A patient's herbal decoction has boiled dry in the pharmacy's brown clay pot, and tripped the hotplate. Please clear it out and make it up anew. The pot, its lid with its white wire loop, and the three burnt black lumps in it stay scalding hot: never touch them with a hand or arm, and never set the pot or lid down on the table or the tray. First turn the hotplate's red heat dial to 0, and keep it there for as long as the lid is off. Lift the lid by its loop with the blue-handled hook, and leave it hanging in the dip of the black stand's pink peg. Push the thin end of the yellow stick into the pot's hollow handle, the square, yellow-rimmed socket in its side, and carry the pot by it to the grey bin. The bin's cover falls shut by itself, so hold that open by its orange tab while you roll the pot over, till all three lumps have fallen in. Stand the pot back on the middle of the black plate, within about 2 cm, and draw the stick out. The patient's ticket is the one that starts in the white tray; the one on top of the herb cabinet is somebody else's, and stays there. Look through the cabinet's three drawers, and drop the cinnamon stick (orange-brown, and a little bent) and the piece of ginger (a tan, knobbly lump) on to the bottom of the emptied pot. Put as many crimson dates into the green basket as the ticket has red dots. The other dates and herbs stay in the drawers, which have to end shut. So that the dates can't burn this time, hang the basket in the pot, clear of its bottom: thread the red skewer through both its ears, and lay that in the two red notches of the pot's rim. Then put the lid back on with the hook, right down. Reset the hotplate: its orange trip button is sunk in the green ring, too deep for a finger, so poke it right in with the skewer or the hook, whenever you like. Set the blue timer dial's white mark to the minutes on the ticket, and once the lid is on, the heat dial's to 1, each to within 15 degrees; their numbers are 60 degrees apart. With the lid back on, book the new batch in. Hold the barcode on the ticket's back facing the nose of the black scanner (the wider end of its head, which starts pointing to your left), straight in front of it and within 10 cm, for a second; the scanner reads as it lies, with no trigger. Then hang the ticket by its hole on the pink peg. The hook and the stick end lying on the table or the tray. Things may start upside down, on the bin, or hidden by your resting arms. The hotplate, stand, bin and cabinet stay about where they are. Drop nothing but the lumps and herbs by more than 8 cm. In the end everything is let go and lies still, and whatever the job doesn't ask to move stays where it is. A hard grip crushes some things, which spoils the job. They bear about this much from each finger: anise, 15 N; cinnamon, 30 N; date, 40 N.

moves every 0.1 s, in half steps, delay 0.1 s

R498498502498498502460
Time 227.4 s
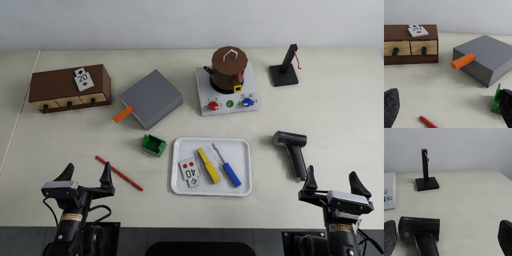C566 R586665296519521596598498481091 L427669302500527596600497501099

R496494504494498502460
R491486517487496509468
R484478527479492511488
R473468552471490514500
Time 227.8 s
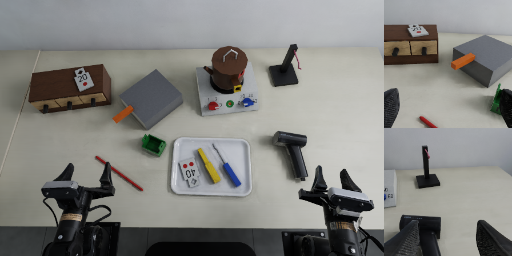C566 R586664297516528595599500483052 L427669302500527596600497501099

R466464570465484516500
R471474554475492510500
R471486552479494509500
R473494544484502503500
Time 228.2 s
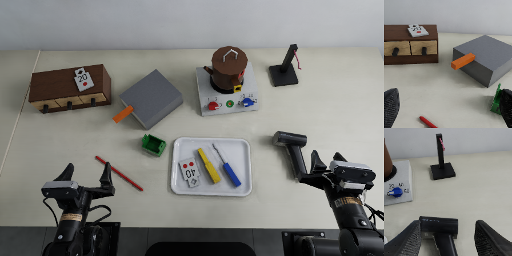C566 R580660307506545589599506491052 L427669302500527596600497501099

R462492567478502503500
R446492592478502501500
R431494615478502499500
R417510615480500497500
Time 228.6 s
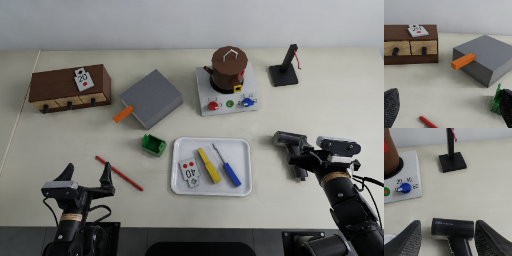C566 R572659319504555583599507490052 L427669302500527596600497501099

R409524612482500495500
R400536602486498493500
R396544595490498493500
R391554583494498492500
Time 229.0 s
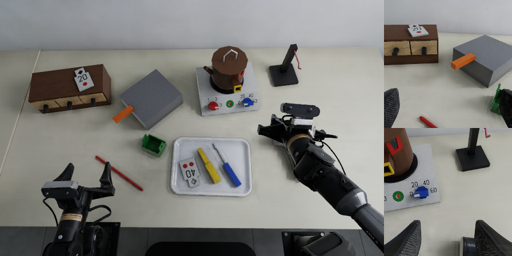C566 R556666337504564577600503492052 L427669302500527596600497501099

R388560575496498492500
R386566565498496492500
R387570557499496492500
R389576547502496494500
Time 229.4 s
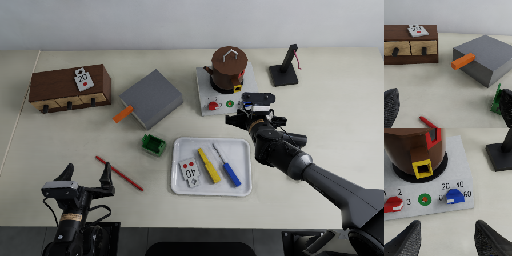C566 R534679348503567574600500497052 L427669302500527596600497501099

R390578539504496496500
R406570528506496496500
R419560519506496496500
R445540513506498496500
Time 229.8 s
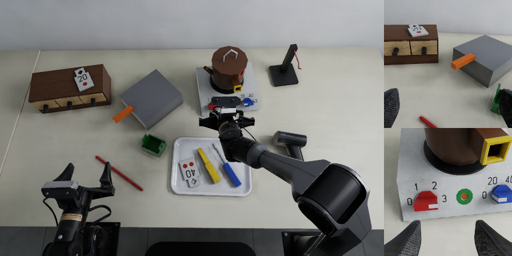C566 R518692352501567574600498500052 L427669302500527596600497501099

R465524510506500498500
R484510507
R494500506
R498496506
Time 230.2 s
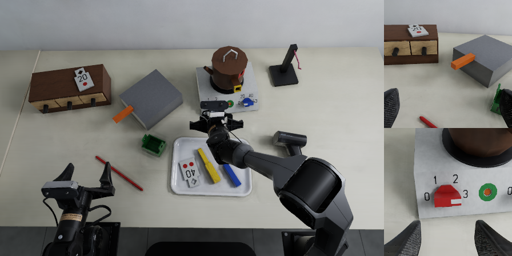C566 R515695352500566575600499501052 L427669302500527596600497501099

R500496506
R500496506
R500496506
R500498504
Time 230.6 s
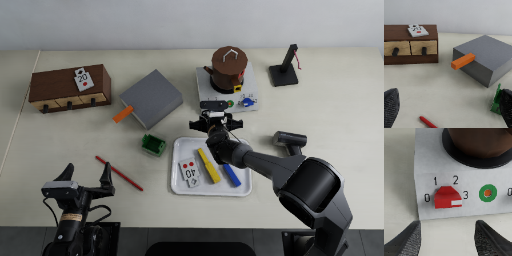C566 R515694353501566575600498500052 L427669302500527596600497501099

hold
hold
hold
hold
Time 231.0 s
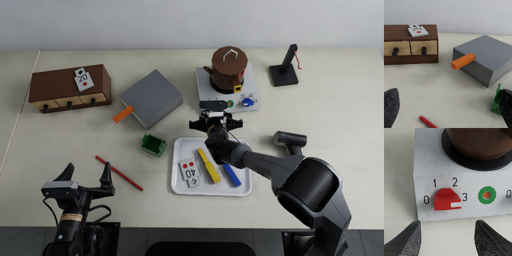C566 R515694353502565576600497500052 L427669302500527596600497501099

hold
R500504506
R501506510
R501516522
R502526532
R503534542
R505538548
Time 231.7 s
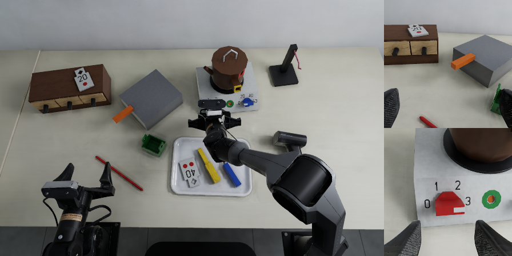C566 R514698358503564576600496500052 L427669302500527596600497501099

R503534544
R502530538498498502500
R502520526
R501514518
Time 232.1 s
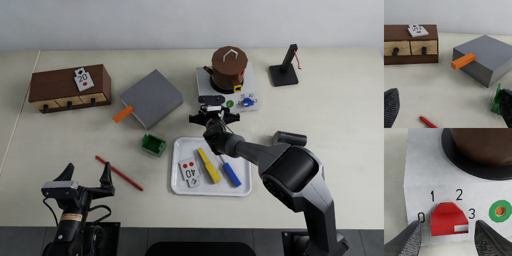C566 R515703364502565576600496501052 L427669302500527596600497501099

R501508510498498502495
R502504506498498502495
R502502504498500502493
R502502504498500502493
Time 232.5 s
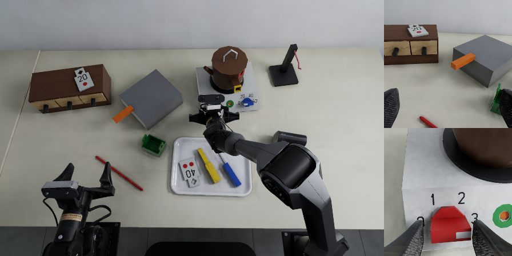C566 R514703364502565576600496501044 L427669302500527596600497501099

R502502502498500502493
R504502502498500502493
R504502502498500502493
R502502500498500502493
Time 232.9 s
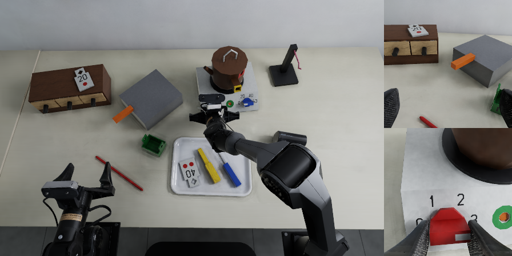C566 R515704365502565576600496501036 L427669302500527596600497501099

R500502498498500502493
R500500498498500502495
R500500498498500502495
R498500498500492494506
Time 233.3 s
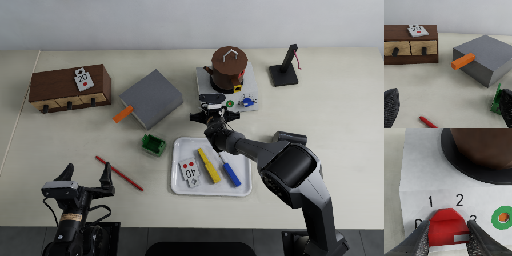C566 R515704365501565576600497501036 L427669302500527596600497501099

R500500498499488486500
R500500498500470464500
R500500498501456446500
R500500498500442430500
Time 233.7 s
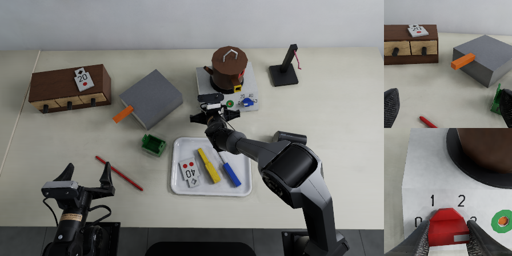C566 R515704365501565576596480517036 L427669302500527596600497501099

R498500498501436420500
R498500498501432416500
R498500498501432416500
R498500498499428420500
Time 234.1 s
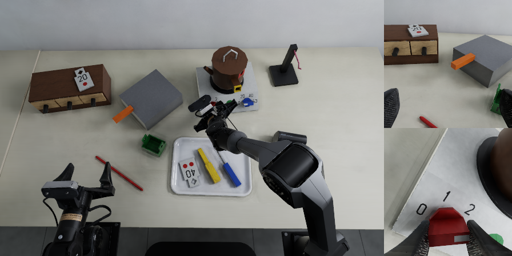C566 R515704365500565576571447546036 L427669302500527596600497501099

R496500498495424426500
R496502496492422430500
R498502498490420433500
R498500498496422430500
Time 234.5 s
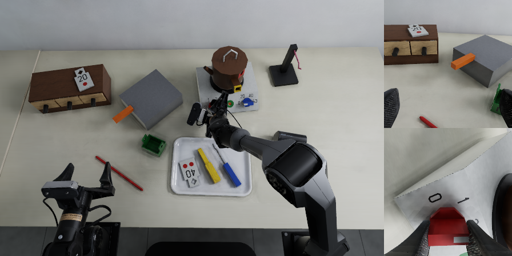C566 R515704365494569572513429570034 L427669302500527596600497501099

R496500496501424428500
R498502496507426427500
R498500496507428425500
R498502496507428425500
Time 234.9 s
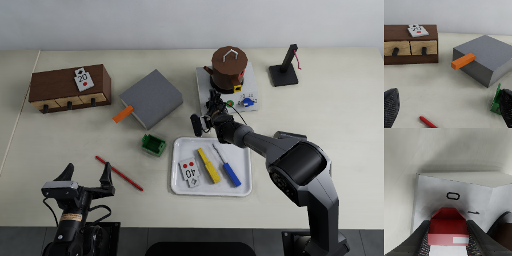C566 R515704365492570571463432563034 L427669302500527596600497501099

R498502496509426423500
R498502496509428425500
R500502496509428425500
R498502496509426423500
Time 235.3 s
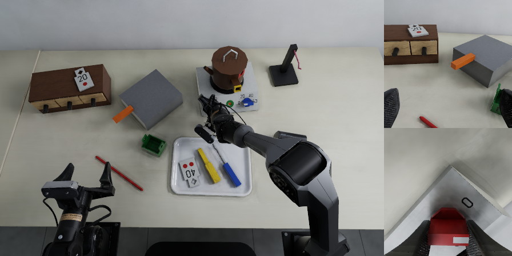C566 R515704365491571570419454536034 L427669302500527596600497501099

R498502494509426423500
R498502494508436433500
R498502494506446443500
R498504494505462458500
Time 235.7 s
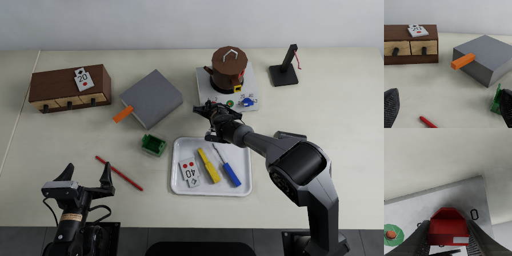C566 R515703365490571570401486501034 L427669302500527596600497501099

R498504494504472470500
R500502494501484482500
R502502496501492488500
R500504496499496492517
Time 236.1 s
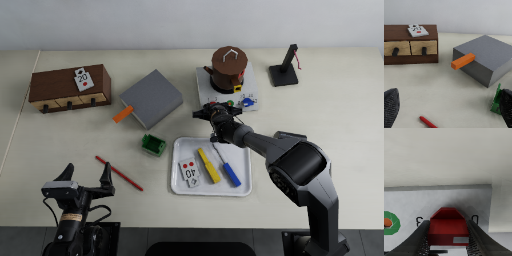C566 R515704365490571570401498489038 L427669302500527596600497501099

R500502494500498496517
R500502494500500498510
R500502496
hold
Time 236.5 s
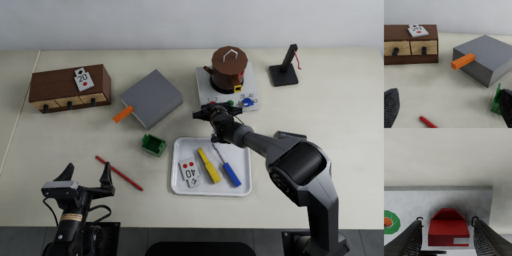C566 R515704365490571570401498488051 L427669302500527596600497501099

hold
hold
hold
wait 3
R500494494
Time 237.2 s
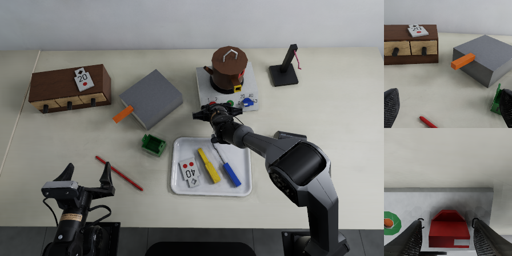C566 R515704364491571570401499489051 L427669302500527596600497501099

R501488488
R502472472
R503454460
R514456439489508513495
R525466420478516525495
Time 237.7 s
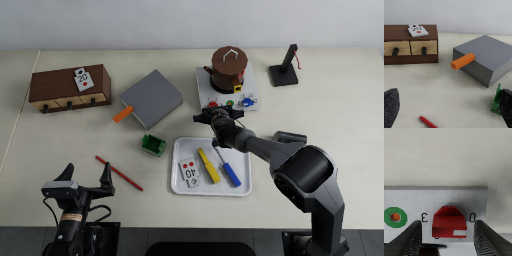C566 R517699356491573568401496491048 L427669302500527596600497501099

R529484416468526540493
R525496420465530550493
R520494437470536560493
R521486451474542564493
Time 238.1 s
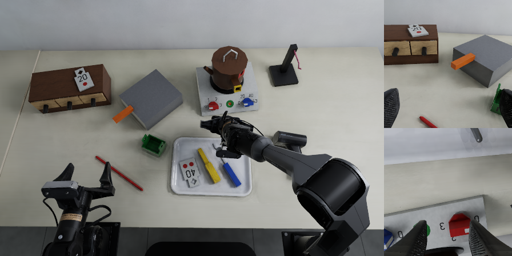C566 R522698343484582556405473512038 L427669302500527596600497501099

R518476471482548567493
R517470487488552569495
R519470511494556568500
R524470531498560564500
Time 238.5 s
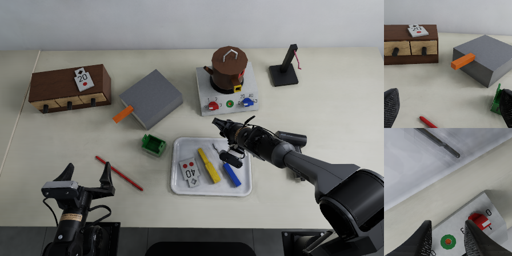C566 R526696339472579555427446541032 L427669302500527596600497501099

R533474552504564560500
R542474565506568558500
R561480572511574549500
R579490575511576541500
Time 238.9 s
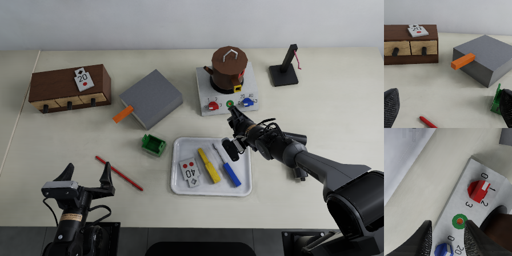C566 R531693346471571564460430559032 L427669302500527596600497501099

R590500564510570527500
R594506556507568520500
R572504538507548512500
R556502527506536506500
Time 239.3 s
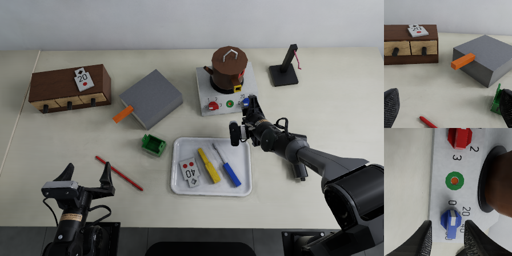C566 R542694354486566574491425566032 L427669302500527596600497501099

R537498518504522502500
R525498512504512500500
R519500511502508500500
R517500511502506498500
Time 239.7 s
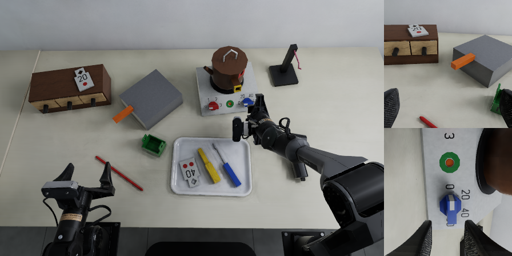C566 R545694355490565575496424565032 L427669302500527596600497501099

R517500509502506498500
R515498509504506500500
R511496509504506500500
R506496506
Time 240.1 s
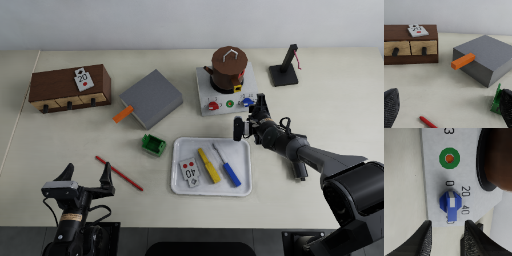C566 R546694356491565576497424565032 L427669302500527596600497501099

R504498504
hold
hold
hold
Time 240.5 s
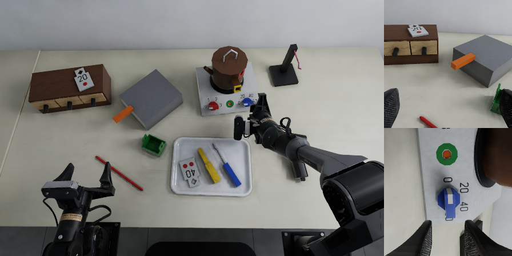C566 R547694356492564576498424564032 L427669302500527596600497501099

hold
R498502506
R499506510
R495516522
R494522534502502498500
R493528543
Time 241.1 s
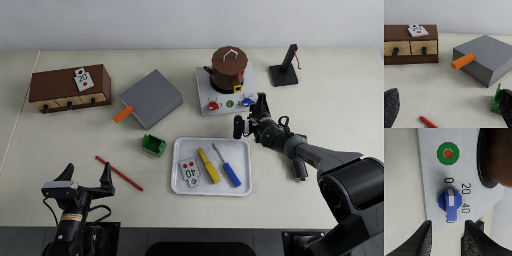C566 R547697359493565576498424565032 L427669302500527596600497501099

R493530547
R495526540
R494522536502502500500
R496514526
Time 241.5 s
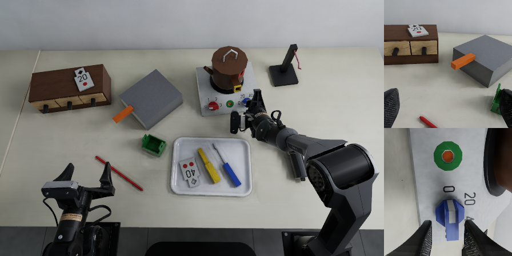C566 R546702366495565576497424565032 L427669302500527596600497501099

R495508518
R497502510502500500495
R498500504502500500495
R498498502500500500493
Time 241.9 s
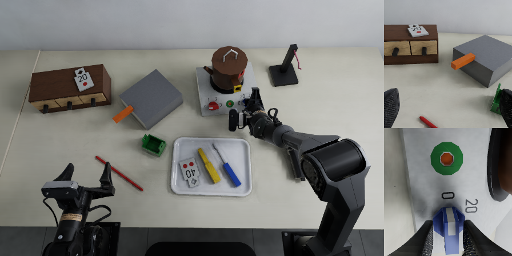C566 R546704368495564577497423564028 L427669302500527596600497501099

R498496502500500500493
R498498502500500500493
R498498500500500500493
R496500500500500502493
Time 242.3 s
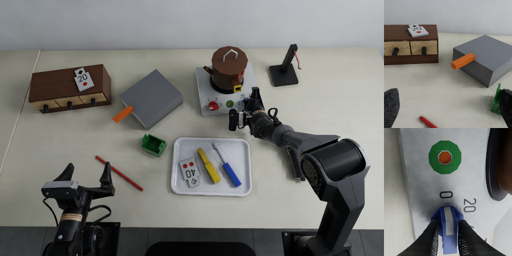C566 R546703368496564577497423564018 L427669302500527596600497501099

R496500500500500500493
R496500500500500502494
R498500498500500500495
R498500498500500500495
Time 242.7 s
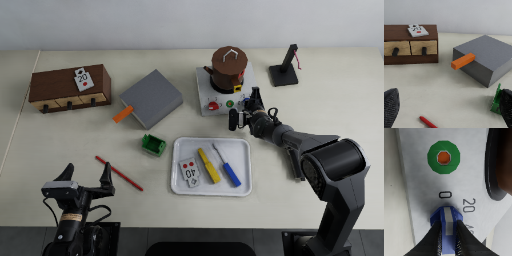C566 R546703368496564577497423564013 L427669302500527596600497501099

R498500498500500500495
R500500500499506508506
R500500500499512514500
R500500500496528536500
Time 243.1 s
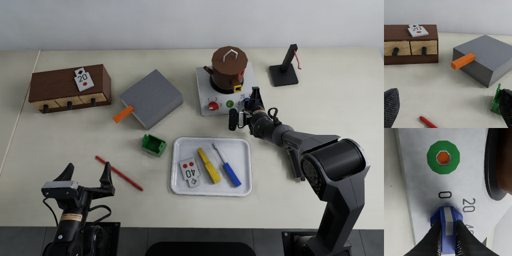C566 R546703368496564577503423564013 L427669302500527596600497501099

R500500500495542552500
R500500500494554568500
R498500498495560576500
R498500498495564580500
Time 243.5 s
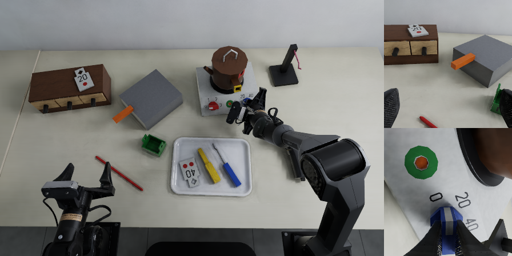C566 R546703368496564576542432560013 L427669302500527596600497501099

R498500500495564580500
R500500500495562580500
R500498500495562578500
R500498500495562578500
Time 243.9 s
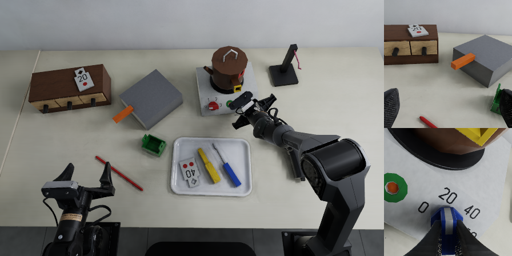C566 R546703368495565576589468533013 L427669302500527596600497501099

R500498500495564578500
R500498500493556581500
R498498500491546583500
R500498500491538575500
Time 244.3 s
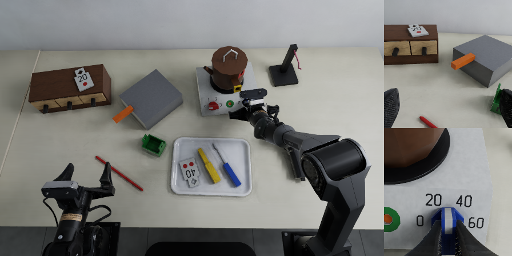C566 R545703368491565575599512502012 L427669302500527596600497501099

R500498498492534563500
R500498498493526543500
R500498498496518528500
R500498498497508514500
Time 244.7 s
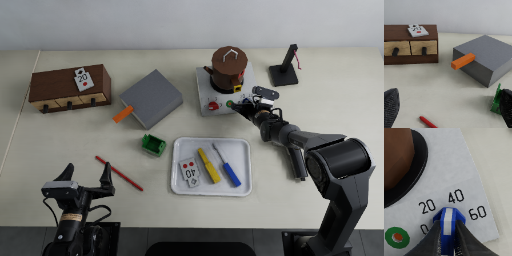C566 R545703368486565575593535487013 L427669302500527596600497501099

hold
R502498500500500500519
R502498500500500498519
R502498498500498498511
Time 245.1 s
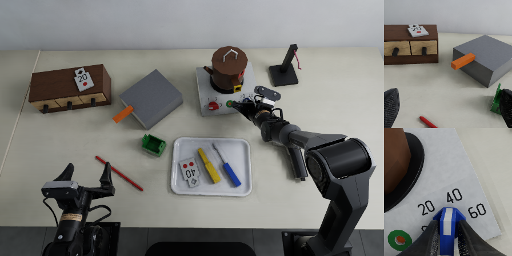C566 R545703368486565575591538485031 L427669302500527596600497501099

hold
hold
hold
hold
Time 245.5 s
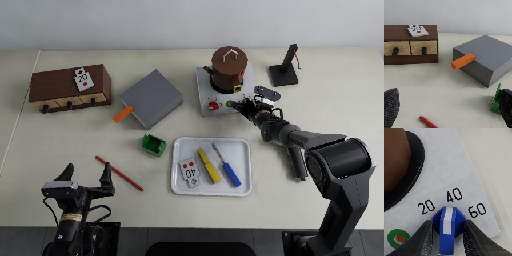C566 R545703368486565575592537485031 L427669302500527596600498501099

hold
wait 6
R502496494
R503490488
R506472468
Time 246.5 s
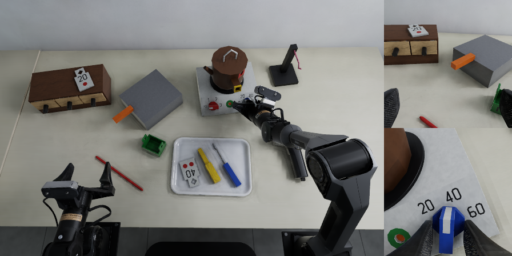C566 R546702366486565575592537485031 L427669302500527596600498501099

R507460453
R484448429502492496510
R458440412504486494510
R427444392505476490505
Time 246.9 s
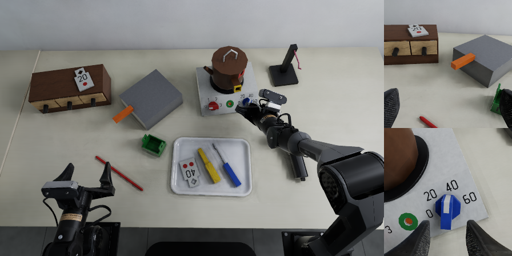C566 R544693355484564575593535490040 L427669302500527596600498501099

R412448381507470486500
R420466367505464482500
R431478356505462482500
R452502349505462478500
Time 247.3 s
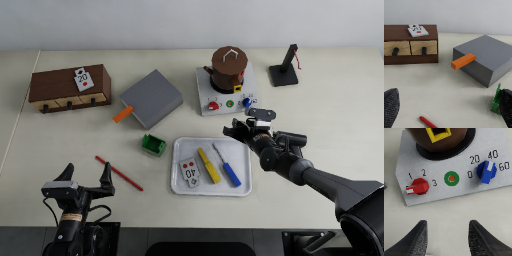C566 R532687335475564573596528508040 L427669302500527596600498501099

R468522346504462476500
R495540352508464471500
R511550359510464469500
R525546384512466473500
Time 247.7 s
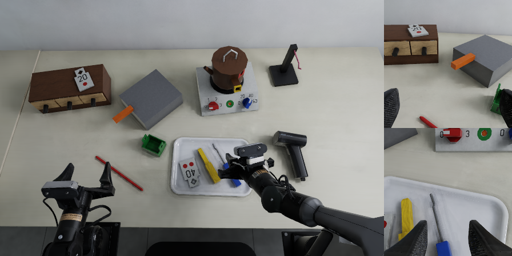C566 R529693306468567567593511534040 L427669302500527596600498501099

R532538406515470477500
R528524438513478485500
R522512461511484491500
R511502483508492498500
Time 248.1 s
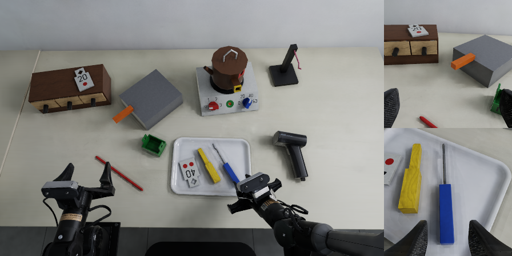C566 R534698295465566566588499547040 L427669302500527596600498501099

R504498496
R498496500
R496496502
hold
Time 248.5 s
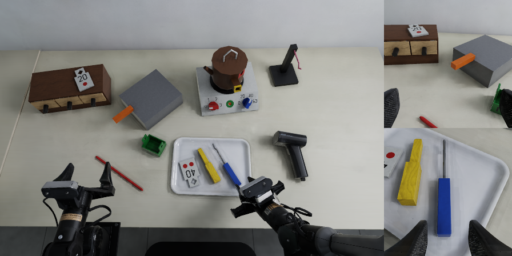C566 R534698295465566567588499548040 L427669302500527596600498501099

hold
hold
hold
hold
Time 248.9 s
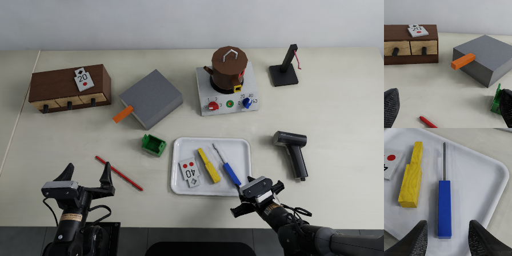C566 R534697295464565567588499548040 L427669302500527596600498501099

hold
hold
R498510502
R494516506
R487534517
